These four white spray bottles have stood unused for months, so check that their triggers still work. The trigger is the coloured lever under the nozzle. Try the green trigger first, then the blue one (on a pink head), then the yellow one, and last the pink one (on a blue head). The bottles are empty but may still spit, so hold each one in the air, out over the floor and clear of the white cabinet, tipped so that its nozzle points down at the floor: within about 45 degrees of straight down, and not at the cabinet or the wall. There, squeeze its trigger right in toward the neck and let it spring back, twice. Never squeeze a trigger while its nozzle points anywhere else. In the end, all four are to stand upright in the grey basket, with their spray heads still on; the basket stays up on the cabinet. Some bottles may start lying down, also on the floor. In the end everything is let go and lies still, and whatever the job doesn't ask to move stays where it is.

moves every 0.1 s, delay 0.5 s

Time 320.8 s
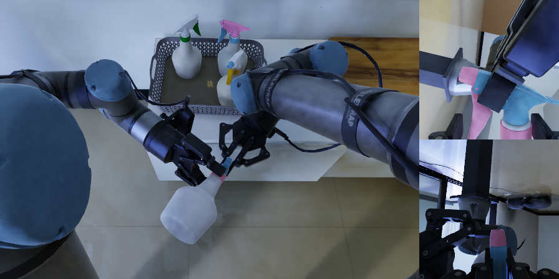C562 R508653310442528423581508442014 L508649302580507440519403515071

L500498500501500500489
L500499500501500500492
L500499500500500500492
L500499500500500500492
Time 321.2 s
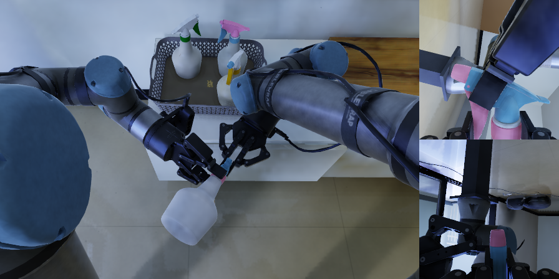C562 R508653310442528423581508442014 L508647302580506440520403516046

hold
L500501500500500500514
L500502500
L500504499500500500508
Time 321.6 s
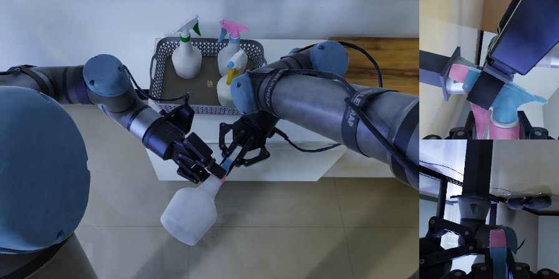C562 R508653310442528423581508442014 L508647302580507440520403515044

L500506498
L501506497500500500504
L501506497500500500507
L501505497500500500518
L501504497499500500510
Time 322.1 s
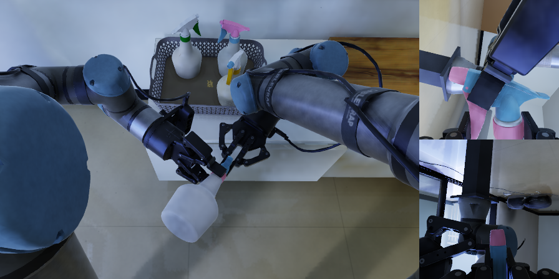C562 R508653310442528423581508442014 L508647302580507440520403515058

L494502503499501500511
L487501509
R500499500501499501490 L472498520
R500498501502499502490 L463497527
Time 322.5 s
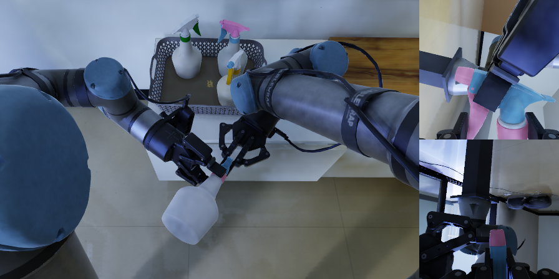C562 R508653310442528423581508442014 L508649302580507440519403515061

R497489509513496509490 L453495532502500501500
R494480517524493515490 L451494532504500502500
R491468527538487523490 L461493523505500503500
R489464532544484526490 L474492513506500503500
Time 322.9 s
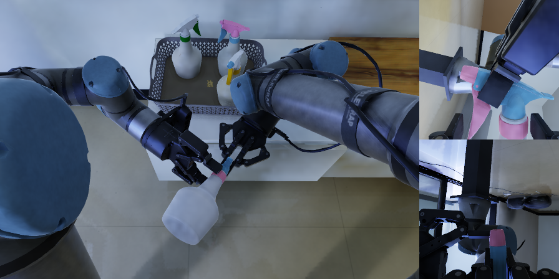C562 R508653310442528423581509442014 L504649305580507440520403515071

R486464540548481527490 L482493506506499504500
R483468544547480526490 L481492508507499504500
R480471551547478523490 L480493508507498505500
R478473555547477522490 L479493508507498505500
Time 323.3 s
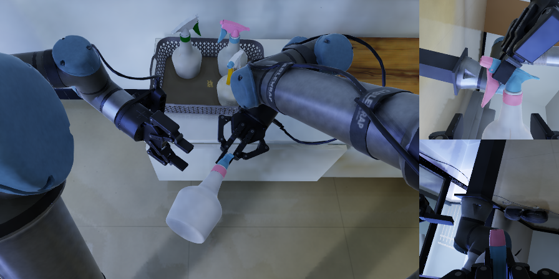C562 R507648314443536426582530451014 L490647315580510440521403512071

R476473559547476518490 L480493507507497505500
R474473560546476515490 L481494507506498505500
R472473561544476511490 L482494507506498505500
R472474561542476509490 L482494506506498505500
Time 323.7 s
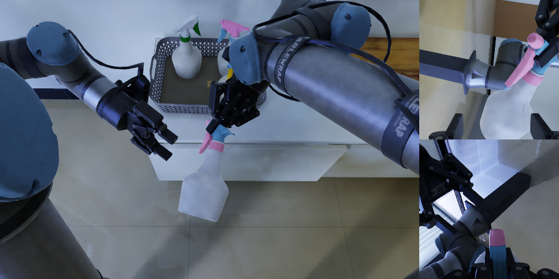C562 R501635331444560443568573509014 L481644319580519443526403504071

R472478561541475505490 L482493507506498505500
R471483562540474502490 L481493507506498506500
R473494558534475500490 L482495507506498506500
R476501553528477498490 L484495506506498505500
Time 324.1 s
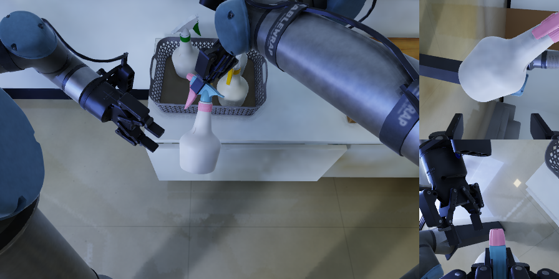C562 R491625352444576467542561568014 L474642322580529447532405497071

R484507537518483498490 L489496504504498503500
R488506527513487498490 L492497502502499502500
R495504512506494499490 L495499501
R497501506503497499490 L498500500
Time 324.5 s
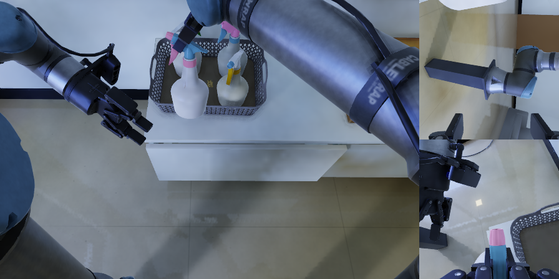C562 R483618372447584487516524596014 L469639325580537452538408492071

hold
hold
hold
hold
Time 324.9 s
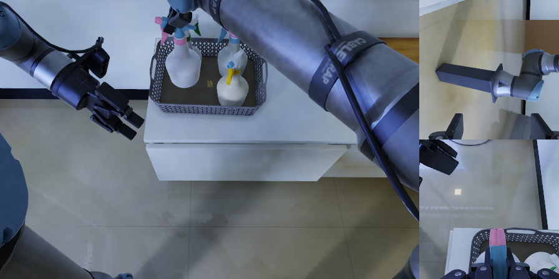C562 R477620385451587497495501600014 L465638326579542455541410488071

R500507500499500501490
R499513499
R498524498499500502490
R498531498499500502490
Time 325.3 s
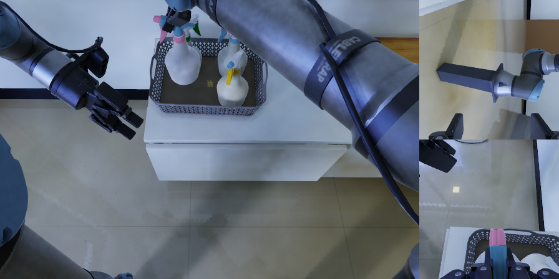C562 R477620386451587497494500600014 L465638326579542455541410488071

R499538498
R500539500498500501490
R501536500
R501532501
R501523500
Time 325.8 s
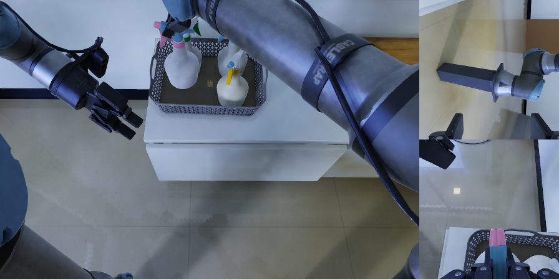C562 R476627385450586496494501600014 L465638326579542455542410488071

R501516501
R501507500
R501504500
hold
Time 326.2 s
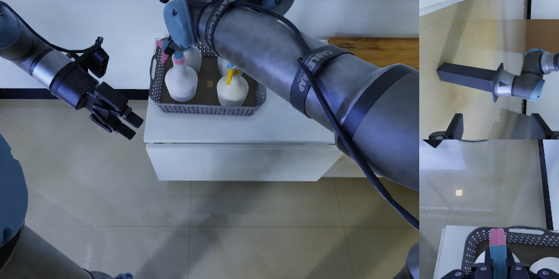C562 R475639385449586495494502600014 L465638326579542455542410488071

hold
hold
R501500500500501500531
R501499500500501500531
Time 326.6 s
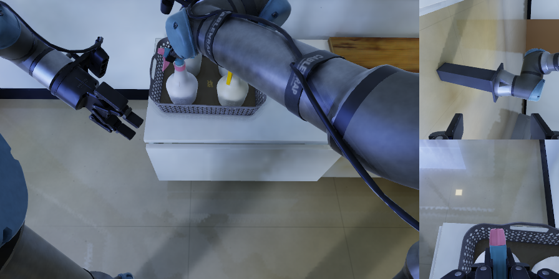C562 R475644385449586495494503600014 L465638326579542455542410488071

R501499500500500500531
R501497501501500500520
R503493501501500500508
R505489501
R511479501
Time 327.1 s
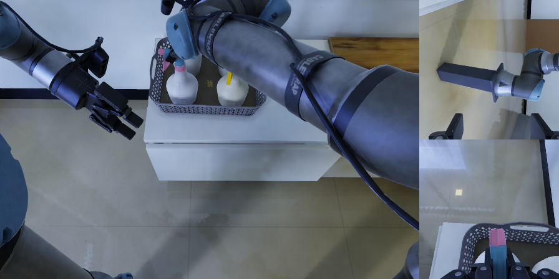C562 R476644385449586495494503600025 L465638326579542455542410488071

R515470502
R519460502
R520458502
R519456502
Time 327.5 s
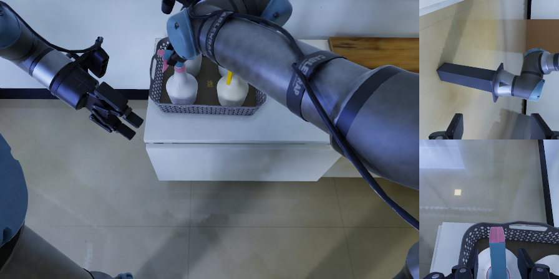C562 R477642385449586495494502600045 L465638326579542455542410488071

R518458502
R514463501
R510468501
R505482500
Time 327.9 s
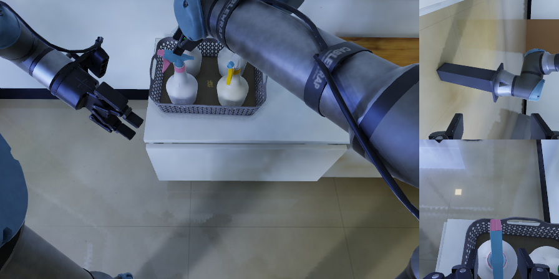C562 R482632386449586495494502600045 L465638326579542455542410488071

R502491500
hold
hold
hold
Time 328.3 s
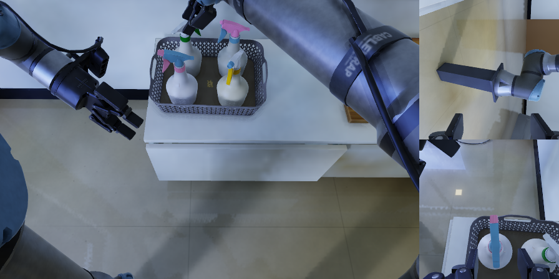C562 R488618386449586495494502600045 L465638326579542455542410488071

hold
hold
hold
hold
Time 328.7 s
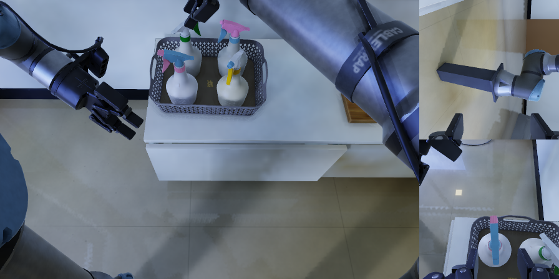C562 R489615386449586495494502600045 L465638326579542455542410488071

hold
hold
hold
hold
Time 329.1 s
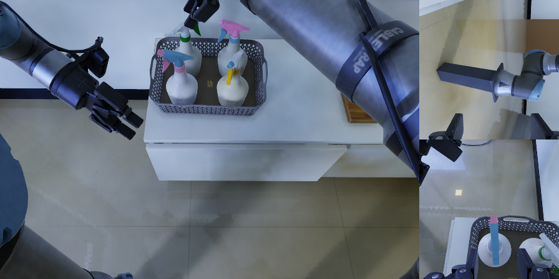C562 R489615386449586496494502600045 L465638326579542455542410488071

hold
hold
